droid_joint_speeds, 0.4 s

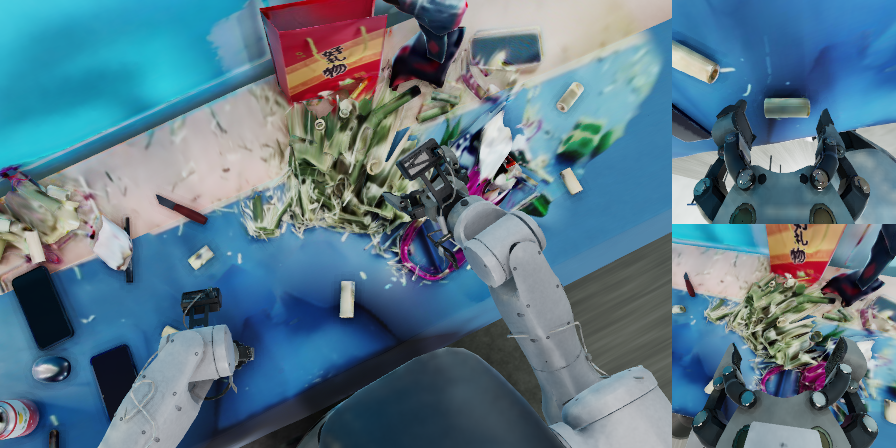R joints -89 -78 93 -126 -76 -4 64, 454 -245 191, 80 12 -59, 16 -99 1, 121. L joints 35 -44 -12 -102 21 37 -71, 333 195 33, 1 -1 -100, -30 -95 1, 87. Camera 210 28 1276, 20 -10 -97, -46 -89 0

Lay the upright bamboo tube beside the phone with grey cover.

[0.00, 0.00, 0.00, 0.00, 0.00, 0.00, 0.00, 0.00, 0.03, -0.03, 0.01, 0.06, 0.01, -0.04, 0.05, 0.58]
